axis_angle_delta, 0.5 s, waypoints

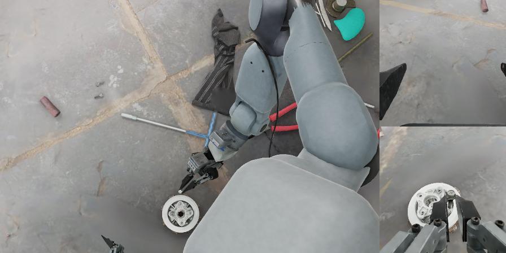R 208 -61 115, 14 81 -57, 96 -26 -14, 11. L 304 211 234, 81 -12 -58, -14 -99 1, 101. Camera 109 41 1453, 14 -19 -97, -81 -59 0

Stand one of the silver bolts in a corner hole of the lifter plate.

right position: -0.9 4.5 -1.1; rotation: 0.52 -0.83 0.21 10.4; gripper: 0.0
